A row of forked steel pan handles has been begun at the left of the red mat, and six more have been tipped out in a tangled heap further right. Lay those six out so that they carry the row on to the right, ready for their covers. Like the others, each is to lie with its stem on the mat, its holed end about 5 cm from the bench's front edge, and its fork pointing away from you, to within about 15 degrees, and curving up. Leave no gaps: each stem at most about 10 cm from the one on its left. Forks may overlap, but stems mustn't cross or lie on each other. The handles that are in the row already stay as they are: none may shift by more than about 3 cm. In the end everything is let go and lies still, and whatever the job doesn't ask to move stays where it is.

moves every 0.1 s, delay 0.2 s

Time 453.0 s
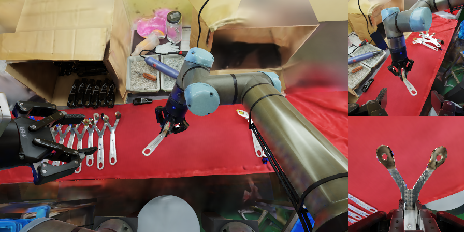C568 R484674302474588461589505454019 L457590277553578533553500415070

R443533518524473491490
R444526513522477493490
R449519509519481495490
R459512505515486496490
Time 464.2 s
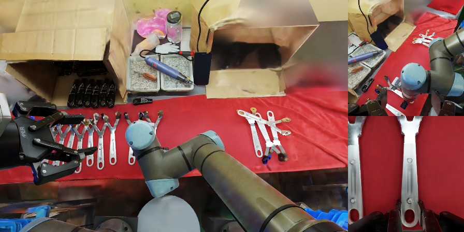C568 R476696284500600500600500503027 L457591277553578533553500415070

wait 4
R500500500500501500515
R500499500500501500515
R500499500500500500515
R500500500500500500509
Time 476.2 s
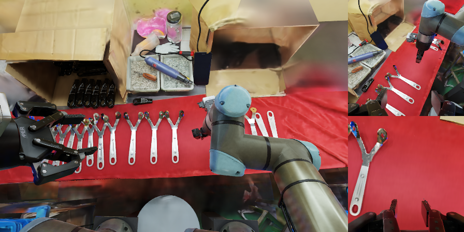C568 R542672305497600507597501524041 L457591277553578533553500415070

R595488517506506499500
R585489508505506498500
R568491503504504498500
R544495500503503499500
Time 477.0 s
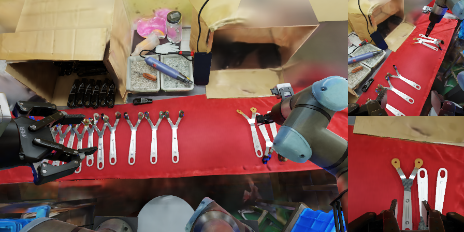C568 R582667311500599516599498515041 L457591277553578533553500415070

hold
R501507502
R502526506
R502548511
R499562511
R497560508500499501500
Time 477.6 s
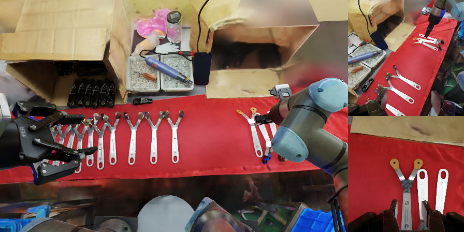C568 R583675314500599516599498515041 L457591277553578533553500415070

R496543503
R498521501
R500505500
R500501500
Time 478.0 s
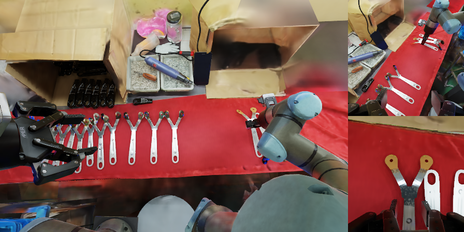C568 R582691316499599516599498515041 L457591277553578533553500415070

hold
hold
R500500500500500500460
R500500500500501500460
R500500500500500500460
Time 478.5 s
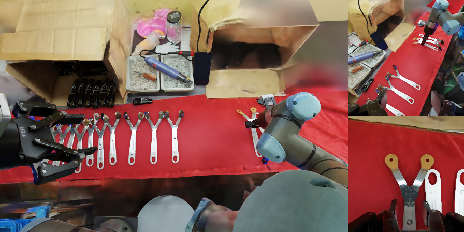C568 R582691316499599516599498516040 L457591277553578533553500415070

R500500500500500500475
R500500500500500500481
R500500500500501500481
R499497499500500500481
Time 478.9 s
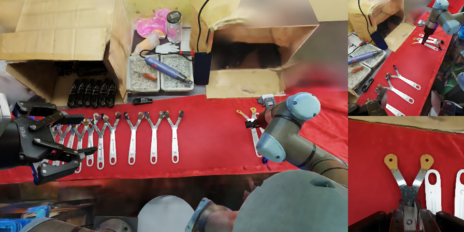C568 R582691316499599516599498515019 L457591277553578533553500415070

R499494497
R498489496
R498487496
R497483495
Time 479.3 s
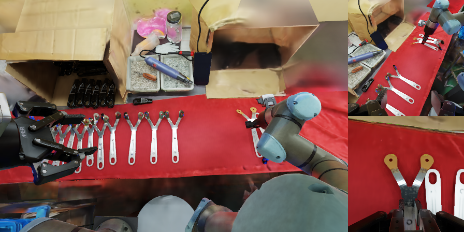C568 R582690315499599516599498515019 L457591277553578533553500415070

R497480495
R498485496
R500493499
hold
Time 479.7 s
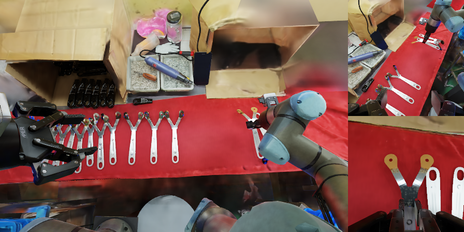C568 R580684313499599516599498515019 L457591277553578533553500415070

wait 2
R501491500
R501484500
R501471501
R500464501
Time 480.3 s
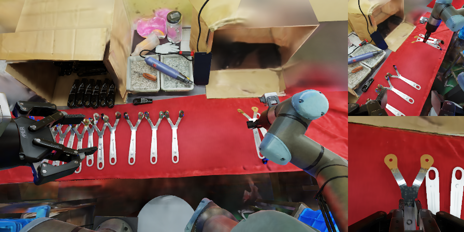C568 R580681313499599516599498515019 L457591277553578533553500415070

R500463501
R500468500
R500482500
R500491500
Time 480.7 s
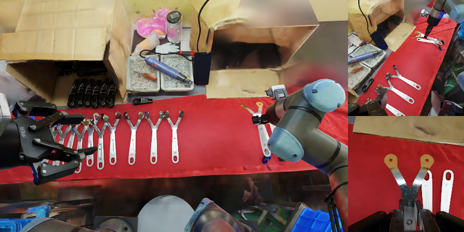C568 R581668313499599516599498515019 L457591277553578533553500415070

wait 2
R498500501500501501490
R491501501499503503490
R481502502497506507490
R470503501495508511490
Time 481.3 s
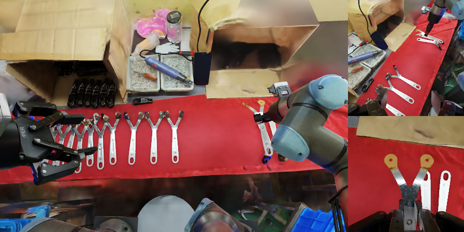C568 R580667313498599516599500514019 L457591277553578533553500415070

R461502501493511513490
R453501499490514515490
R446499498487516516490
R442497495485518518490
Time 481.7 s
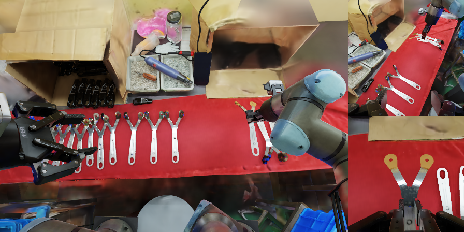C568 R564668313482598507598518497019 L457591277553578533553500415070

R438494493482519517490
R436491490479521517490
R435487488477521515490
R436484485475521514490
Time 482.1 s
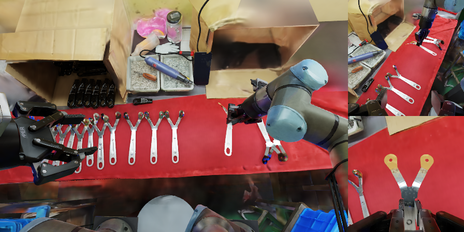C568 R545666311464593494590533472019 L457591277553578533553500415070

R438481483473520511490
R442479482472520510490
R446478483472518507490
R451478484473517506490
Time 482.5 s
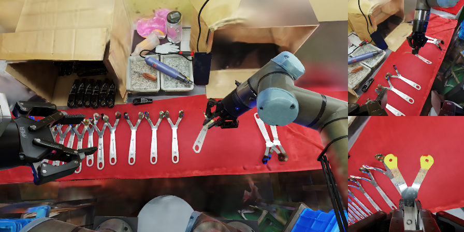C568 R522659305446581477573531439019 L457591277553578533553500415070

R457478485474514504490
R464480486477512502490
R471483489481509501490
R478488492486507500490
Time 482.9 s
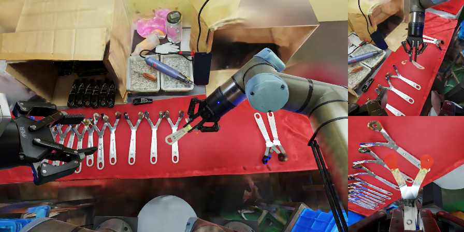C568 R504650298435566462557508418019 L457591277553578533553500415070

R487493495491504500490
R494497498496502500490
hold
hold
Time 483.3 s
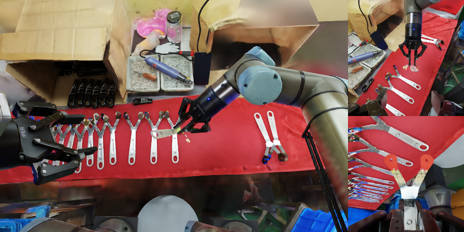C568 R500648297434562459552500415019 L457591277553578533553500415070

hold
hold
L503505504
L513519512
L527538522500500501500
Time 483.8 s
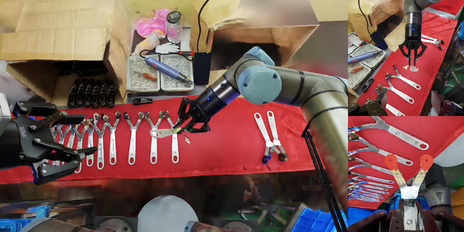C568 R500648297433562459552500415019 L458592278553578533553500415070

L540555526499501502500
L549563524
L553565518
L551560510501499499500
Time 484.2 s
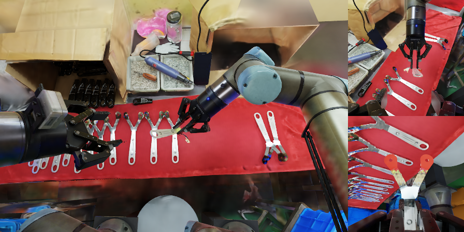C568 R500648297433562459552500415019 L470608286552579532552500414070

L541549503
L526531499
L512513499
L503503500
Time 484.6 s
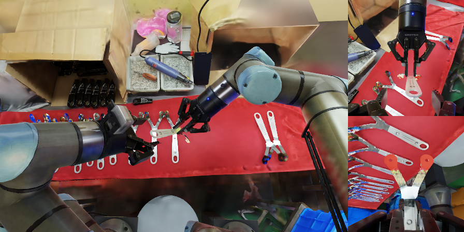C568 R500648297433562459552500415019 L485626288552579533552501415070

hold
hold
hold
L500500500500500499460
L500500500500500499460
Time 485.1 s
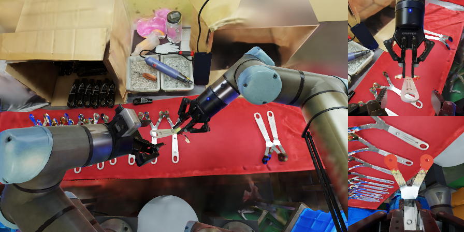C568 R500648297433562459552500415019 L486627288552579533553501415070

L500501500500500499460
L500500500500500500460
L500500500500500500463
L500500500500500500470
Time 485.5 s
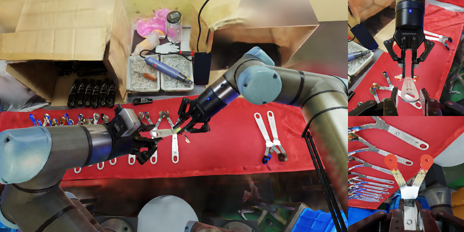C568 R500648297433562459552500415019 L486627288553578533553500415030

L500500500500500500473
L500499500500500500473
L500499500500500500473
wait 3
R500500500500500500536
R500500500500500500536
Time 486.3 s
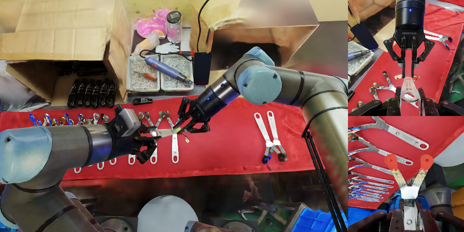C568 R500648297433562459552500415019 L486627288553578533553500415027

R500500500500500500536
R500500500500500500527
R500501499500500500515 L500501500498496498490
R499502499 L500501500495493497490
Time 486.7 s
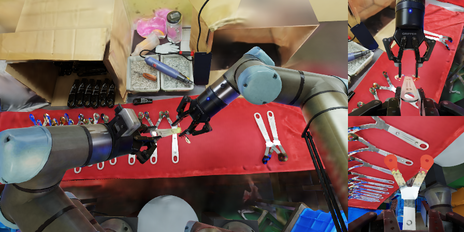C568 R500648297433562459552500415052 L486627288553578533553500415027

R498502499 L500501500494491496490
R498502499 L500501500494492497490
R497502499 L500501500494492497490
R497502499 L500501500494491497490
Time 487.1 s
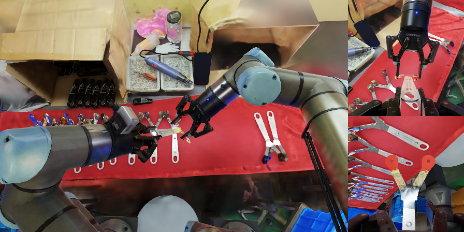C568 R500648296433562459552500415055 L486627288553578533560493420027

R497501499 L500500500494491496490
R498501498 L500501500494491496490
R498501498 L500501500494492496490
R497502499 L500502500494491497490
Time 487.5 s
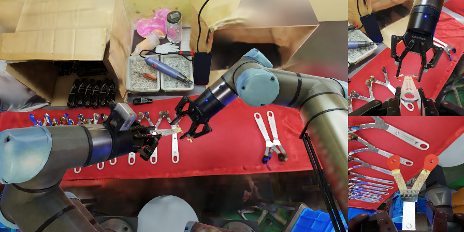C568 R499649296433562459552500415055 L486627288553578533568484428027

R497502499 L500501500494491497490
R498501499 L500501500484477491490
L500501499474463484490
L500501500467452480490
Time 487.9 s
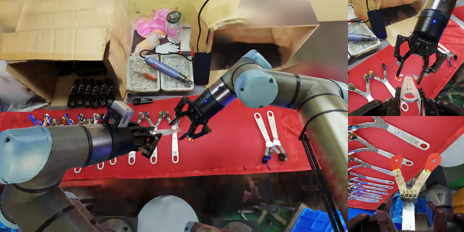C568 R498649295433562459552500415055 L486627288553578533576474441027

L500501500467452480490
L500501500467452480490
L500501500467452480490
L500500500467452481490
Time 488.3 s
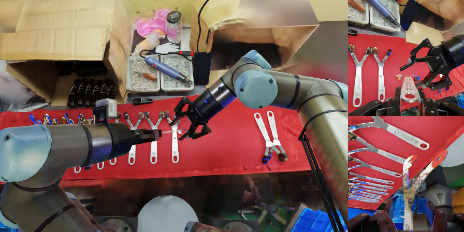C568 R498649295433562459552500415055 L486627288553578532580441510027

L500501500467452481490
L500501500467452480490
L500501500468452480490
L499501500468452480490
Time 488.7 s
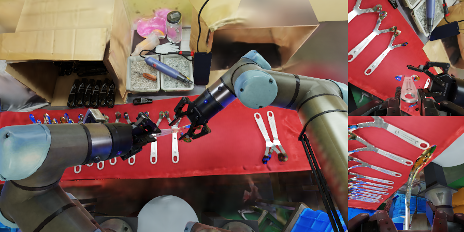C568 R498649295433562459552500415055 L486627288553578532537444574027

L500501500467452481490
L500502500467452480490
L500501500467452480490
L500501500480469487490
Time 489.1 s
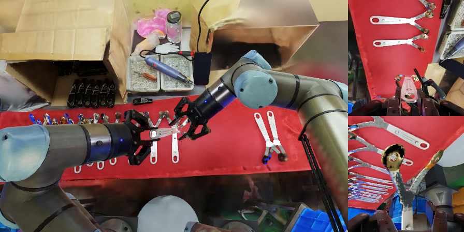C568 R498649295433562459552500415055 L486627288553578533473479594027

L500501500491487495490
hold
hold
hold
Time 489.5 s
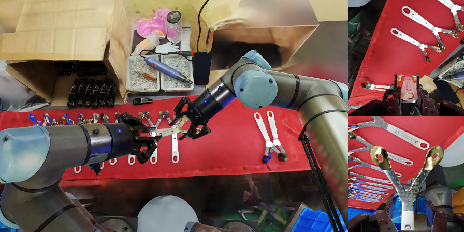C568 R498649295433562459552500415055 L486627288553578533447500585027

hold
R500500500500500500460
R500500500500500500460
R500500500500500500460
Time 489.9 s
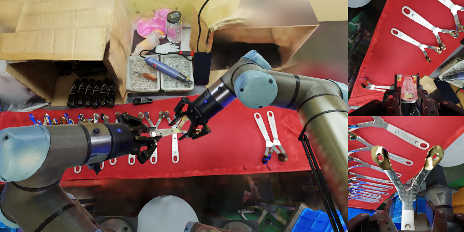C568 R498649295433562459552500415054 L486627288553578533447500585027

R500500500500500500461
R500500500500500500476
R500500500500500500481
R500500500500500500481
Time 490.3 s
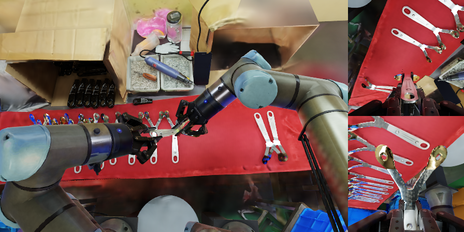C568 R498649295433562459552500415019 L486627288553578533447500585027

R500500500500500500481
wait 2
L499500500500500500540
L499500500500500500540
L499500500500500500540
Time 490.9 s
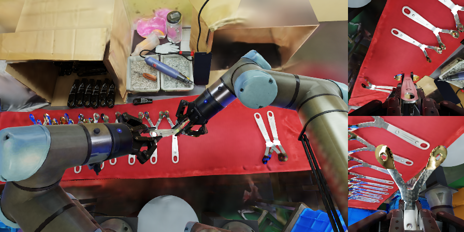C568 R498649295433562459552500415019 L486627288553578533447500585027

L500500500500500500534
L488482492500500500521
L476465485500500500509
L468450480
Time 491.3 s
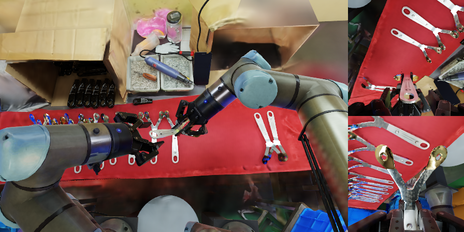C568 R498649295433562459552500415019 L484624287553579532447500585070

L468451480
L468451480
L467451480
L479469487
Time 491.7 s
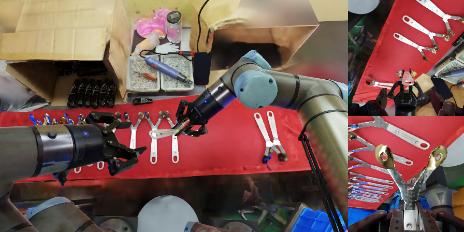C568 R498649295433562459552500415019 L473608280553579532447500585070

L491486494
hold
hold
hold
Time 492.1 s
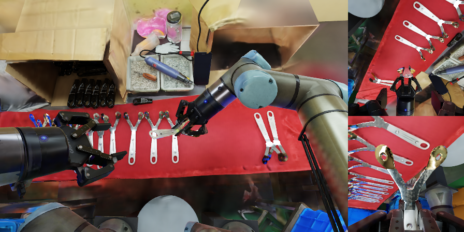C568 R498649295433562459552500415019 L468601277553578533447500585070

R501503500501498499490
R503511500505495498490
R507523500510490497490
R511535501515485495490
R515543503519480493490
R518548506522476491490
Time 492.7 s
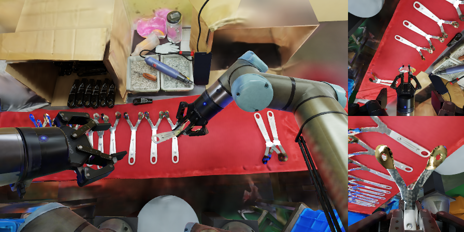C568 R501656296440569460561507421019 L468601277553578533447500585070

R521549509524473490490
R522548512524472488490
R523545516524471487490
R523540518523472486490
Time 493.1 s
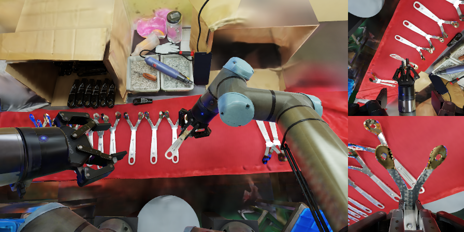C568 R509676300466589469587517453019 L468601277553578533447500585070

R523533519522473487490
R521526519520476487490
R518519518517479488490
R514513515514483489490
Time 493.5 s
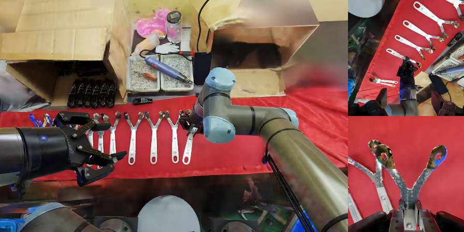C568 R516686306486598485598511485019 L468601277553578533447500585070

R510508511510487492490
R506504506506492495490
R503502502502497498490
hold
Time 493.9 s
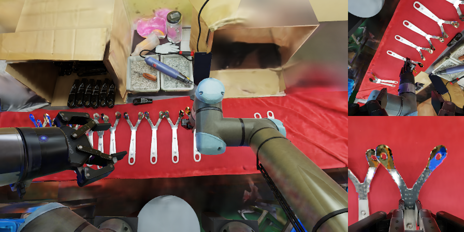C568 R521690311499600499600501504019 L468601277553578533447500585070

hold
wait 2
R500507500
R500519500
R500524500
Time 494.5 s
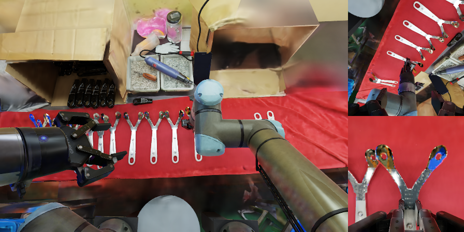C568 R521690311500600499600500504019 L468601277553578533447500585070

R500516500
R500505500
hold
hold
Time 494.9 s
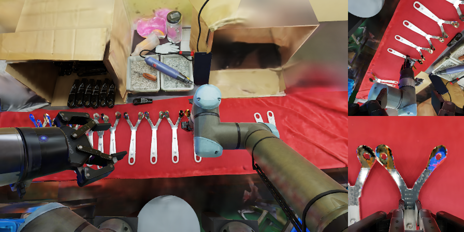C568 R521696311500600499600500504019 L468601277553578533447500585070

hold
R500500500500500500522
R500500500500500500522
R500500500500500500522
R500500500500500500514
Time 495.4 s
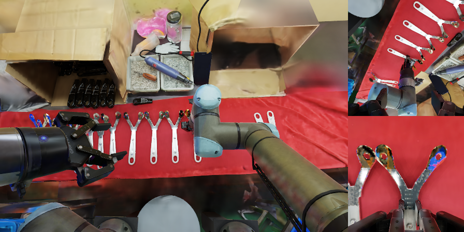C568 R521696311500600499600500504027 L468601277553578533447500585070

R500485500
R500470500
R510460501501508500500
R520463501501516499500
